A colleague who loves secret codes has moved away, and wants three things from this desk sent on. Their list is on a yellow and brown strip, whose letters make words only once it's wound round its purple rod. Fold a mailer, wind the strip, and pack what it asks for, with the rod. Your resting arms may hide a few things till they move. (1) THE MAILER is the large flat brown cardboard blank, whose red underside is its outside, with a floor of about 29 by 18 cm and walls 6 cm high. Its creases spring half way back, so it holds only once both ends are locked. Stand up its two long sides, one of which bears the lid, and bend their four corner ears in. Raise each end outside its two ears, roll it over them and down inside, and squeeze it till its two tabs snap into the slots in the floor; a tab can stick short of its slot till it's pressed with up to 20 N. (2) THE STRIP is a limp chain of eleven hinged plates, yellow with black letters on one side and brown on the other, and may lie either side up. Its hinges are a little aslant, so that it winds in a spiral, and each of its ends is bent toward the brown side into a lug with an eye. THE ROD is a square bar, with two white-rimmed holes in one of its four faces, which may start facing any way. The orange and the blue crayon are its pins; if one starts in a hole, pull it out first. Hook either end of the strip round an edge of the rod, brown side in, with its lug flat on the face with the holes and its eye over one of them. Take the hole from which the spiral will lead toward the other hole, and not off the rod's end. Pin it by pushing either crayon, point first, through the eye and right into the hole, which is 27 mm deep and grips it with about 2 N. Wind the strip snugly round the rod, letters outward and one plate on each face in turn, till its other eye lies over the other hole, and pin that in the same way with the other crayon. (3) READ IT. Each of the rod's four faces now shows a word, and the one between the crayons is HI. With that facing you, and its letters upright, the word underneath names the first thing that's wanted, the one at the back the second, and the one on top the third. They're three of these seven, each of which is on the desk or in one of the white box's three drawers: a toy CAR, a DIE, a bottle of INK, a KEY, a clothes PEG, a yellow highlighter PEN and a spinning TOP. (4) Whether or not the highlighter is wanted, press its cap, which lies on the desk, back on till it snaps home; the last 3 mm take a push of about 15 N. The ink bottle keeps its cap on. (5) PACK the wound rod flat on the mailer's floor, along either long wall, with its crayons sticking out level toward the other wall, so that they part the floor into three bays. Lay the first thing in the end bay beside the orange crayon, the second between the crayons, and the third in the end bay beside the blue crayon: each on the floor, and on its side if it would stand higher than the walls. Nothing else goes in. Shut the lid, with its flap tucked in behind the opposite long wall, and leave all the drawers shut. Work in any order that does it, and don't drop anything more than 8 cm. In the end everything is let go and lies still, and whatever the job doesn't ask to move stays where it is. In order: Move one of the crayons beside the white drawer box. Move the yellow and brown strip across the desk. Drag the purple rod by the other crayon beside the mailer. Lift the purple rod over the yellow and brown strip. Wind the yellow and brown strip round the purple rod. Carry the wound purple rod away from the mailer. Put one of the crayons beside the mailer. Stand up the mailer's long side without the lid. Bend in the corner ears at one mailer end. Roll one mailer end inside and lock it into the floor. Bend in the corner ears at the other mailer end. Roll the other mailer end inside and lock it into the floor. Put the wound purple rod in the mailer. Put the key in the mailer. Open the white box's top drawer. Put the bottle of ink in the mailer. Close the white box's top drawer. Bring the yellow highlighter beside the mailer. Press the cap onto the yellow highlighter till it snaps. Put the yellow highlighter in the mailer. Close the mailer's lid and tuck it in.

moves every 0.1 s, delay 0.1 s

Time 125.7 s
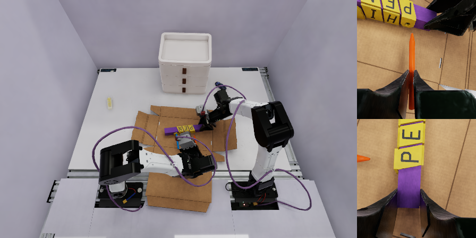C559 R522706360418556486484501599029 L519700332509547588589457514008

L496520515498501503493
L494516509498502504493
L494514504498502504493
L494515501498502504493
L493516500498502504493
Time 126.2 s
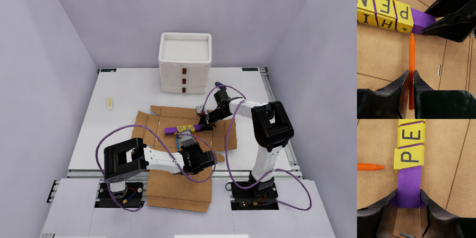C559 R522706360418556486484501599029 L520701336509546588588455514008

L493516500498502505493
L492516500498501505493
L493514500498501504493
L495510500498500503493
L497506500
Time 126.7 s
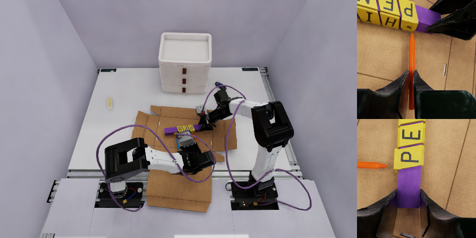C559 R522706360418556486484501599029 L518705336509548587590459514008

hold
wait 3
L500499502
L499499504
L499499508
L499498511
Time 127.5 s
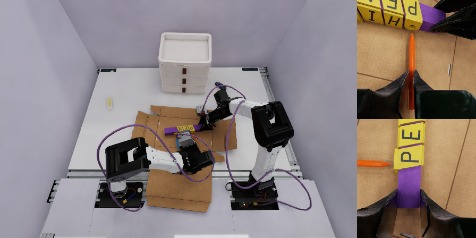C559 R522706360418556486484501599029 L518706337508549587590459514008

L500498510
L502498507
L503498503
L502498502
L502499501
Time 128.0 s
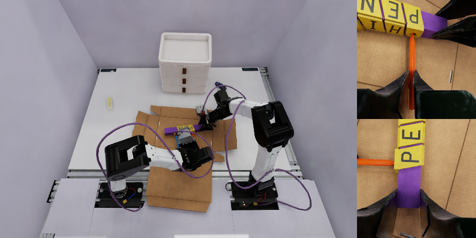C559 R522706360418556486484501599029 L517706340507549587590460515008

L502499501
L502499500
hold
hold
hold
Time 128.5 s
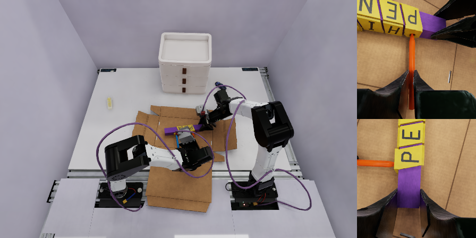C559 R522706360418556486484501599029 L518705340508549587590459515008

hold
hold
hold
L500500502
L500500504
R500500499 L499499508
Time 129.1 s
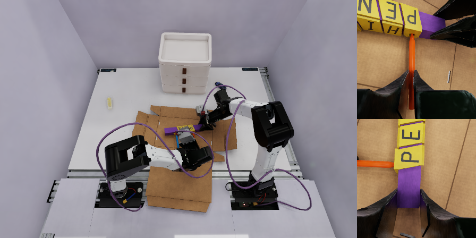C559 R522706360418556486484501599029 L518705340508549587590459514008

L497499511501499500494
R499501497499500500490 L495498515502499500493
R499501496 L494497517503498500493
R499501495498500500490 L495496517503498500493
R499502494 L494496517503497501493
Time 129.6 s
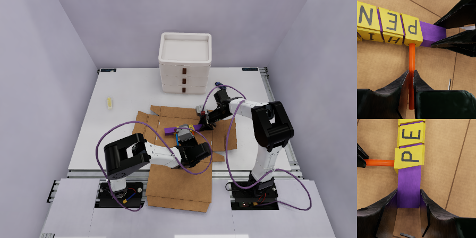C559 R522706360418556487484501599029 L517705344508548587590458515008

R499502493497500500490 L494495517503497501494
R499502492496499500490 L493495517503496501493
R500503489495499500490 L492494518504496501493
R500503487494499499490 L492493518505495501493
R500503487494499499490 L492493516505495501494
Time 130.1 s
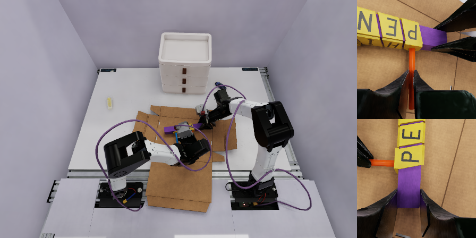C559 R522706361418556488484498599029 L516705347507547588590459514008

R500503487494499499490 L492493513504495500493
R501502490495500499490 L497497504502498500493
R501502494497500499490 L502500497499500499493
R501501495497500499490 L502500497
R501501495 L502500498
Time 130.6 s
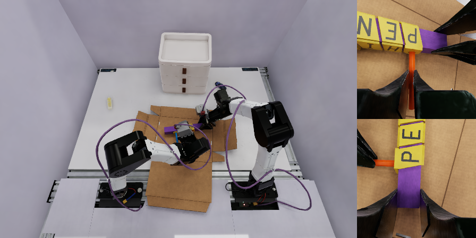C559 R522706361418556488485499599029 L516705348508547588590460514008

R501500496 L501499498
R500500496
R500500496 L501498499
R500500496
R500500496
R500500497
R500500497
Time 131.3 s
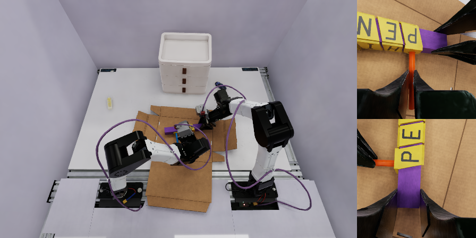C559 R522706361418557488485499599029 L516705348508548588590459514008

R500500497
R500500498
hold
hold
hold
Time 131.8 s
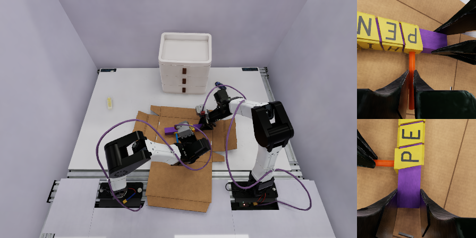C559 R522706360419557487485500599029 L516705347508548587590459515008

hold
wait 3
L499499501501500500515
L499499501501500500515
L500499501501500500514
hold
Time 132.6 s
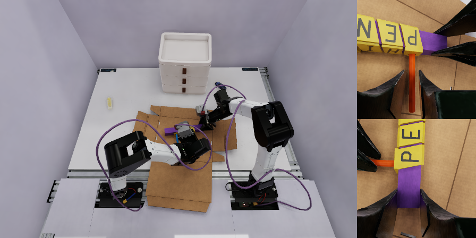C559 R522706359419556486484503599029 L516705347507548587590459515020

R499500504
R499500504503500500490
R499500504
R500500503
R500500503
R500500503 L497493499
R500500503 L494486497
R500500503 L488475494
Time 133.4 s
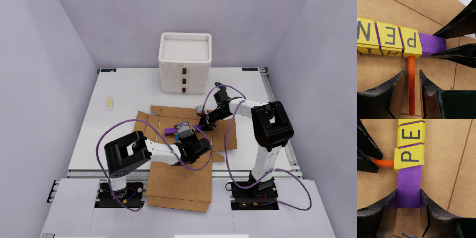C559 R522706359418556485484503599029 L516705348507547588590459514021

R500500502 L483465491
L472474472488502508500
L463490454476505516500
L456509439464508524478
L455519430457509526478
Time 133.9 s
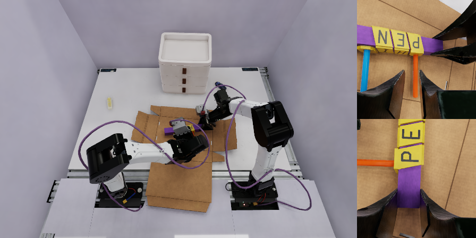C559 R522706360418556486484501599029 L510694343506553584592464516018

L459533441458508525487
L464543453460507524500
L475540468467505518500
L484535480474503514500
L491521485482503509500
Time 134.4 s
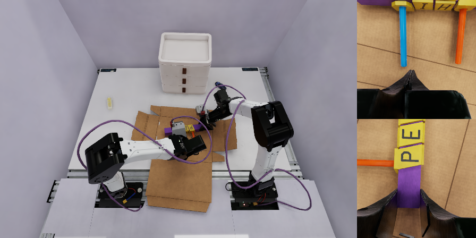C559 R522706360418556486484501599029 L499704329494582557598495517000

L496509487488503504500
L498502489492502502500
L498501491494501502500
L498501492494500502500
L498500493495500502500
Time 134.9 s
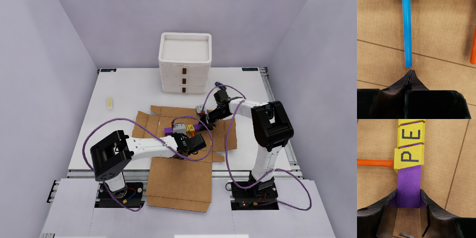C559 R522706360418556486484501599029 L498708327491586550599501515000

L498501494495500501500
L497502495497500502500
L497503497
L499502499
hold
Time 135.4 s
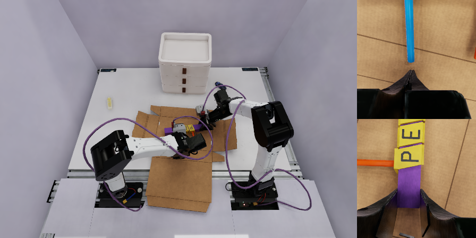C559 R522706360418556487484501599029 L497708325490588546599504515000

L502499501
L502499501
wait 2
L500499506
L499499510
R499500499 L499500513
R499500498 L499499514
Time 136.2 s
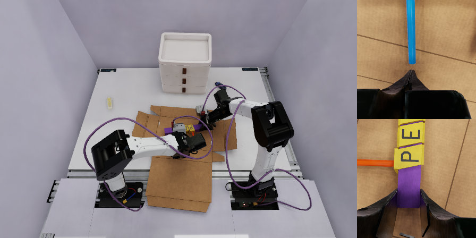C559 R522706360418556487484501599029 L496708326489588546599504516000

R499501497499499500490 L502500513
R498501497 L503500512
R498501497 L503500512
R498501496498499501490 L503499513
R498501496 L504498512503500498500
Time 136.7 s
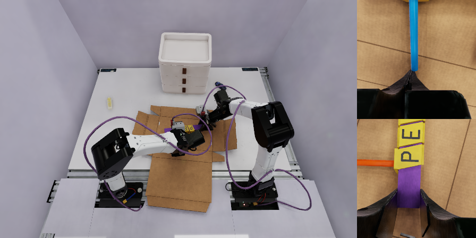C559 R522706360418556487484501599029 L495708328488589544599505515000

R498501496 L505498512503500497500
R498501496 L505498511503500497500
R498501496 L505498511504500497500
R499500499499500500490 L505498507504499498500
R500500502500500500490 L505497503504499498500
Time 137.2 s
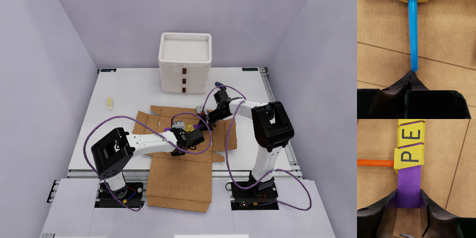C559 R522706360418556487484500599029 L495708328489590543599505514000

L505498497504499498500
L505498492504499499500
L504498493503499499500
L501498493
L499499494
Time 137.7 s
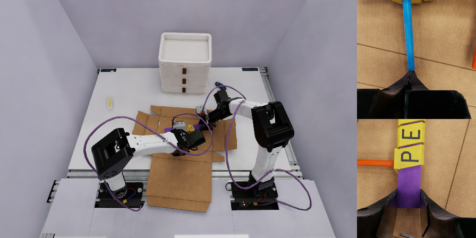C559 R522706360418556487484500599029 L497708329491588546599503514000

L498499493
L498499493
L498499493
L498499493
L496499495
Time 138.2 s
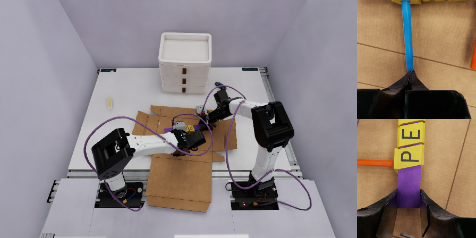C559 R522706359419556486484501599029 L498708328491588546599502515000

R500500503 L496499496
R499500503 L495500497
R499500504 L496500497
R499500504 L497499498
R499500503 L497499499
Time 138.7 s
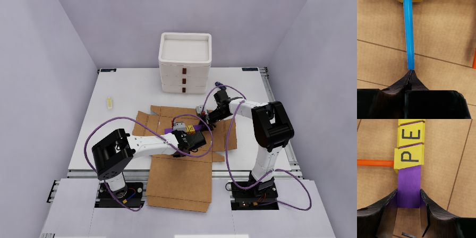C559 R522706359419556486484502599029 L497708327490588546599503515000

R500500503
R500500502
R500500502
R500500502 L499502499
R500500502 L499502499
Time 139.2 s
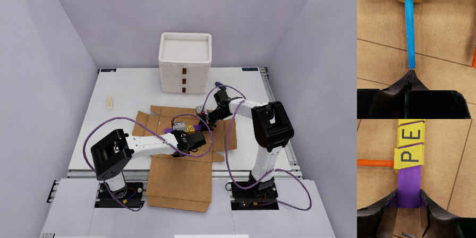C559 R522706359419556486484502599029 L497707327490588546599503515000

R500500502 L499502499
R500500502
R500500502
hold
hold
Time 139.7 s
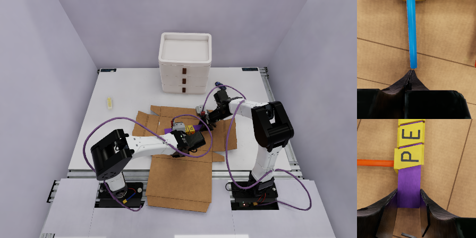C559 R522706359419556486484502599029 L497708327490588546599503515000

hold
hold
hold
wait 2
R500488500 L502480496
R500475499 L503460492
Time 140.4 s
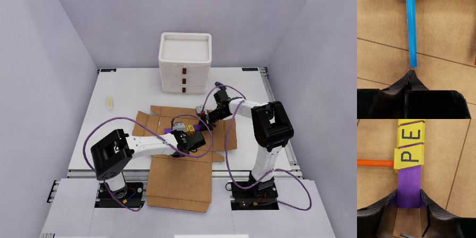C559 R522706360418556486484501599029 L496708327490588546599504515000

R503454499499503499490 L503437493494513504540
R506434498500505499490 L505420496488526508540
R525433489501511499490 L498421510482535511540
R543440480501516499490 L488432519477540516540
R562462472498521499490 L481457536475541516540
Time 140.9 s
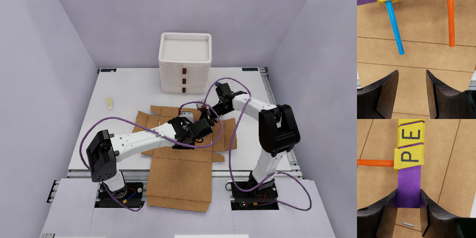C559 R524692360418556490487498599029 L502682329498590543600505495048

R571484466494524498490 L481481547474542516527
R570498464493525498490 L484500553475545512505
R567501464494526498490 L487506557477547507500
R565500465496528499490 L492505559481550500500
R565498466497530499490 L495503561485551495500
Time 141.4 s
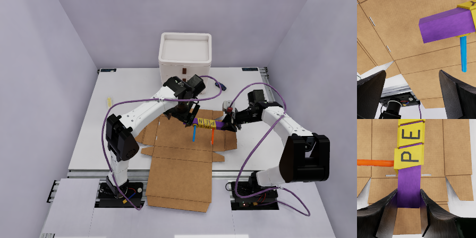C559 R550685351419556516519499598029 L496673354499598522588511454081

R564499466497533500490 L497505562494553490500
R563501465496535500490 L497509562501554486500
R561503464496537501490 L498516553504552486500
R560503464496539502490 L505517552507549485500
R559504464496542503490 L512536542504552486500
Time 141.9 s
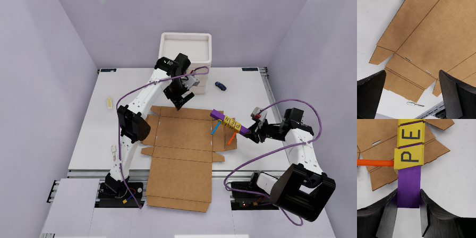C559 R579683342437556553563497578029 L491675379518597515553503415081

R557505465496544503490 L515555532500557487500
R555508466497546504490 L513558515497550488500
R555511467498547504490 L512551506497541487500
R545528473498542505490 L510530500498528488500
R537542480498537504490 L513507504503518486500
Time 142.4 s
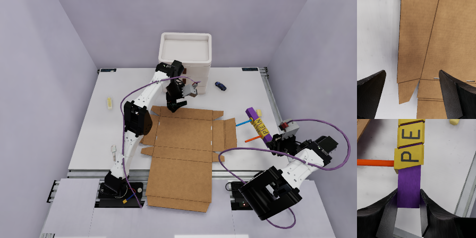C559 R604685330478556580596497528029 L490697386527596495503494400081

R521546490499523503490 L516487509507511485500
R515539496499514501490 L513485506505506488500
R514528500501508498490 L511484506504504489500
R512525501501506497490 L509484505503502490500
R509520500501504498490 L509485504502502491500
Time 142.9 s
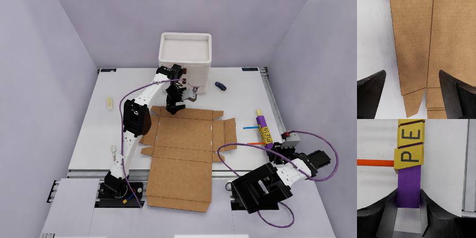C559 R610701326494557582600502506029 L491700387531595494491496400081

R507515500500504498490 L508485503502501491500
R507510500500503498490 L507486502502501492500
R505510499500503498490 L506487502502500494500
R503509498500503500532 L504493500500500496500
R502508498499503500532 L503500499
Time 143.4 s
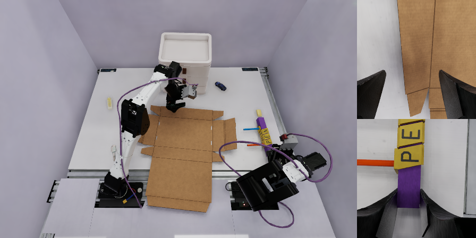C559 R611705327496556583600500505030 L493695388539592496490500400081

R501505498499503500530 L501506499
R500505497499503501500 L499506500
R498506497499503502500 L499506500
R497506496499502502500 L498507500
R498505497499502502500 L498508499
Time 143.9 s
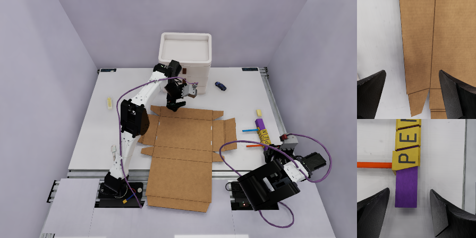C559 R611706327497556583600500504060 L494693389541591497490501400081

R500503497 L497511497497500502500
R500501498 L497511497497500502500
L498507498
L498504498
L498503498
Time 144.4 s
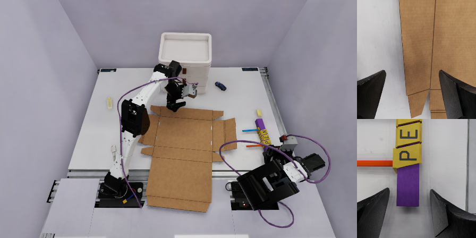C559 R611706326498556583600500503060 L494695389540592495490499400081

L499502499
L499502499
L499502499
L499502499
L499502499
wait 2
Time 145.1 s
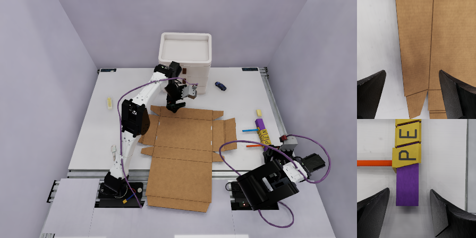C559 R611706326498556583600500502060 L493696388539592494490497401081

L500498502
L500498502
L500498502
L500498502
L500498502
L500498502
L500498502
L500498502
L500498502
L500498502
L501498501
L501498501
L501498501
L501498501
L501498501
R501480492 L501498501
R501460484 L501498501
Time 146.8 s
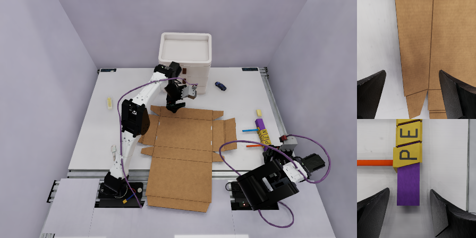C559 R611706326497557582600501502060 L493697388539592494490497401081

R492441488496494501460 L501498501
R479430497493485503460 L501498501
R446448507489470507460 L501498501
R424471507484460510478
R412491504481455508483
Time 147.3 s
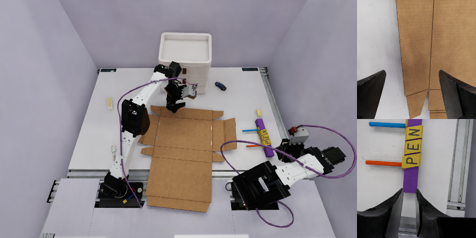C559 R608686325488561578599501515011 L493696388539592494490498400081

R414498501481454504495
R421497502484456498500
R428496505486460495500
R432495509488467492500
R436495515491473491500
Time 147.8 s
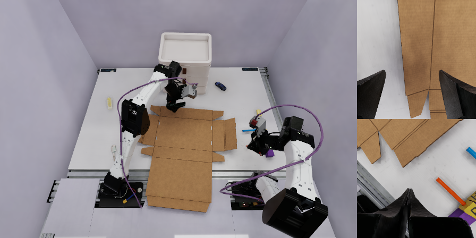C559 R570687325443575533563515576000 L493696388539592495490499400081

R437493522496480490500
R436493526499485490500
R433491529502491490500
R430491531504495491500
R428491532506499492500
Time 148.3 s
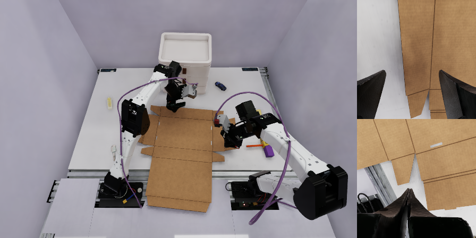C559 R547688327447585506539518590000 L493696388539592495490499400081

R426491531507502494500
R424490531508505495500
R422489530509507496500
R421489529509509498500
R421491527509511499500
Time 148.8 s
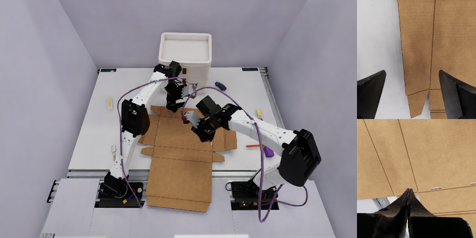C559 R517689335459591506537511592000 L493696388539592495490499400081

R422497525510513500500 L500506498500500500493
R422502524510514500500 L500512498500500500493
R439522520510516501500 L499524497500500501494
R455538517510519502500 L500529498
R475542513509516503500 L501524501504499499500
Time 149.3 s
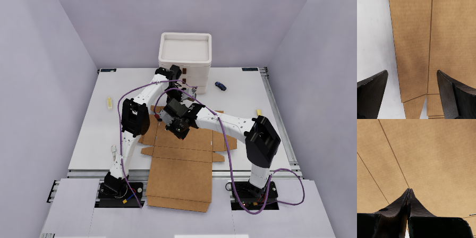C559 R494695340464592515547504588000 L492703386537592491490494401075

R483539512508512504500 L503517505506499497500
R485528510507507505500 L505504508508499496500
R484517509507504506500 L505503508507500497500
R484510508506502506500 L504502506505500497500
R486507506506501505500 L504502504503500498500
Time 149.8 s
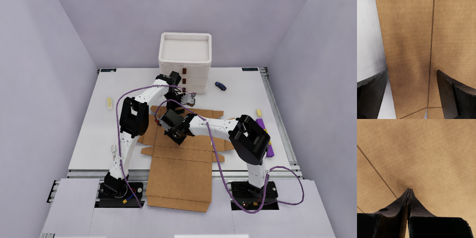C559 R493709342467592522556501583000 L492710386537592493490496401074

R487504505505500504500 L502502496
R489503504504500503500 L501501490
R490503503504500502500 L501502488
R491504502504500502500 L500502488
R492504502503500502500 L500497489499499500494
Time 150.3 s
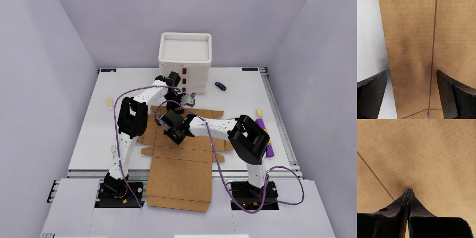C559 R492710343465591523557501582000 L492710386539592496490500400074

R492504502503500502500 L499491488498499501494
R493503501503500501500 L499487486498499501489
R495504500 L498482485499499500493
R497504499 L498478485499499500481
R499504499 L499475484499499500485
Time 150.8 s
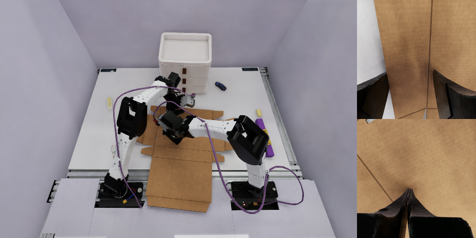C559 R490710343464589526557499582000 L492710385539592496490499400061

R500504499 L499475482499499500477
R501504499 L499478478497499500486
R501504499 L499481473497499500483
R500504499 L498485469495499501490
R501504499 L498489466495499501488
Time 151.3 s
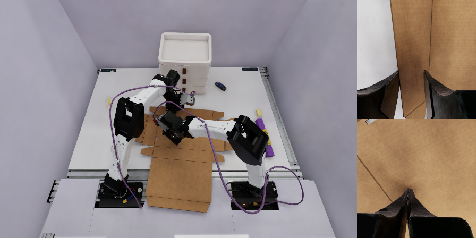C559 R490710343464589527557498582000 L492703385540592501490505401030

R501504499 L498494463493499501493
R500504499 L498501466493499501495
R501504499 L499506468492499502500
R500504499 L499513472492499502500
R501504499 L499518473491499502500
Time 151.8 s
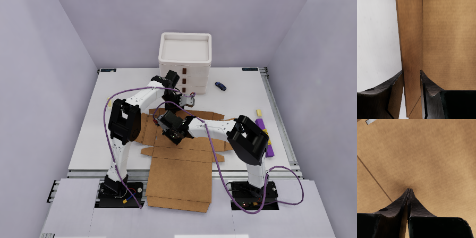C559 R490710343464589527557498582000 L491701382541591503490507401024

R500504499 L499515475491499502500
R501504499 L499509478492499501500
R501504499 L500504490493499501477
R501504499 L501501500493499501477
R501504499 L501502499493499501486
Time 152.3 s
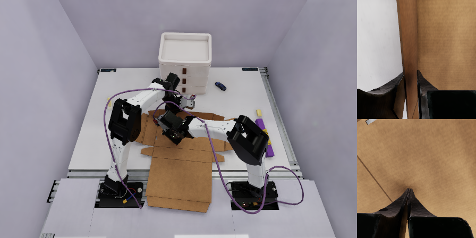C559 R489710343463589527557498582000 L491703379539592500490504401009

R502504497 L503504501496500500500
R502504496 L502503498
R502504496 L502503499
R503504496 L502503499
R502504496 L502503499
R503504496 L502503499
R503504496 L502503499
R503504496 L502503499
R502504496 L502503499
R503504496 L502503499
R503504496 L502503499
R503504496 L502503499
R502504496 L502503499
R503504496 L502503499
R515489495 L502498499
R527474494 L502494499
R546468494 L501494504500499500498
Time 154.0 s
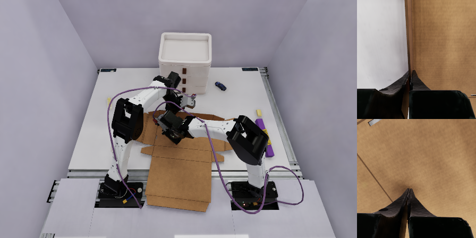C559 R490710344463589528557498582000 L492703379538592496490499401003

R560463494497499499500 L500494508501498499498
R566457500 L497494519504497499498
R564457502 L495493529506496499498
R549449506498488501500 L493493539509495499498
R535441510495478498500 L491493545510495500498
